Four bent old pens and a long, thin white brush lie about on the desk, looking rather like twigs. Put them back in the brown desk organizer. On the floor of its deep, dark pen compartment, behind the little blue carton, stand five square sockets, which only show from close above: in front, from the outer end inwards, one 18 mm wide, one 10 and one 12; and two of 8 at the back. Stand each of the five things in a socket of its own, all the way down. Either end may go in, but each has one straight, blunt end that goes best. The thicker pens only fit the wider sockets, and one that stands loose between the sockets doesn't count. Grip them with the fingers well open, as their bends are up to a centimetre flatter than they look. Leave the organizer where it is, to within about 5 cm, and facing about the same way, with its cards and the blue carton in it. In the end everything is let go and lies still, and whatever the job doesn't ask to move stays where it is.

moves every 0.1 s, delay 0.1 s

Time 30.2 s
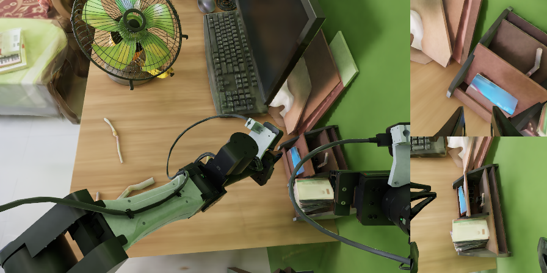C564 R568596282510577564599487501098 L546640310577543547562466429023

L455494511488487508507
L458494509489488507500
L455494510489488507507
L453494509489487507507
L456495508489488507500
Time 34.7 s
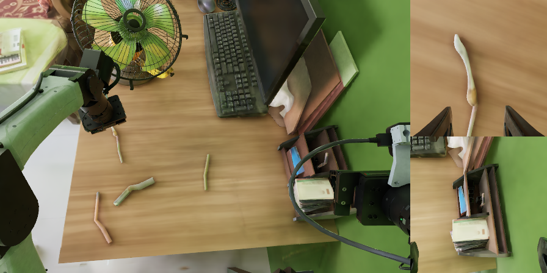C564 R568596282510577564599487501098 L437656333491598516589501545043

L496495498
L498498498
hold
hold
hold
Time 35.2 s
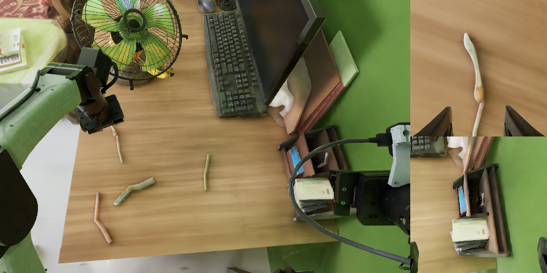C564 R568596282510577564599487501098 L436655332489598514589503546043

hold
L500502501
L500505501
L499508501
L499511501
L498513500
L498515499499500499489
L498516499499500499489
L499518499499500500493
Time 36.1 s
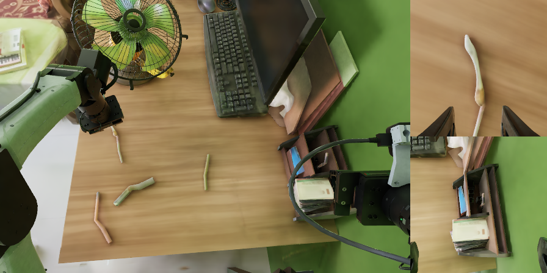C564 R568596282510577564599487501098 L435656333489598515588503547036

L500519498
L500518498
L500518499
L500517499
L500518499
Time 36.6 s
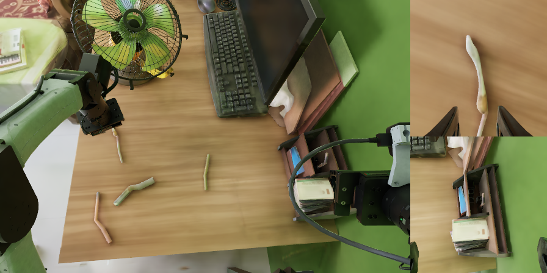C564 R568596282510577564599487501098 L435660333489598515588503547032

L500519498
L500516499
L500515499
L500514499
L500514498
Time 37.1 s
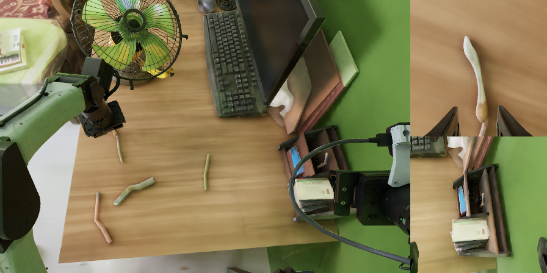C564 R568596282510577564599487501098 L435663333489598515588503547032

L500514497
L500514497
L500513497
L500513496
L500513496
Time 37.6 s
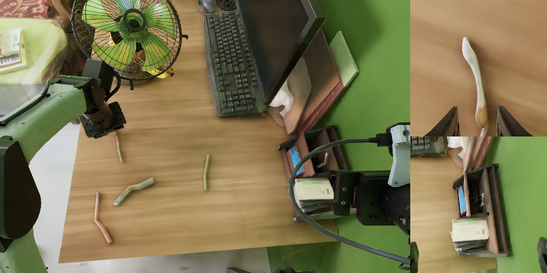C564 R568596282510577564599487501098 L435664333489598515588503547032

L500513496
L500513496
L500513496
L500513496
L500513497
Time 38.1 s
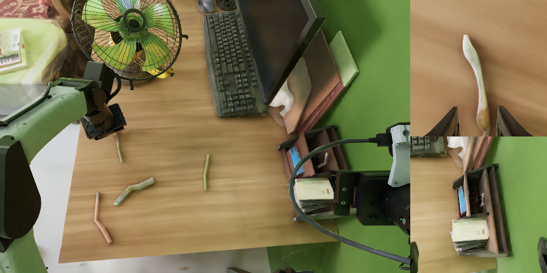C564 R568596282510577564599487501098 L435666332489598515588503547032

L500513497
L500513496
L500513495
L500513495
L500513496
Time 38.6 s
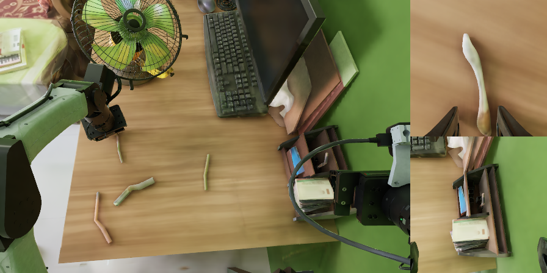C564 R568596282510577564599487501098 L435667332489598515588503547032

L500513496499500500484
L500512496499500500484
L500512495498500500475
L499512494498500500483
L499512494498500500487
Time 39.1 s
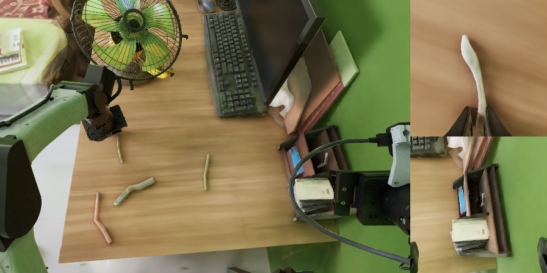C564 R568596282510577564599487501098 L435667333489598516588502547013

L499512493497501500487
L500500500500500500487
hold
L500499500
hold
L500495501
L500491501
L500484501
L500478501
L512472507506504496490
L524468512512508491490
L539461507517512488490
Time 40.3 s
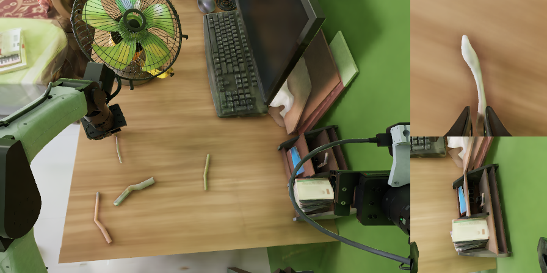C564 R568596282510577564599487501098 L435665332490598515588502547013

L550455501519516485490
L560453498520519484490
L564453500521521483490
L560459502520520484490
L557462502519520485490
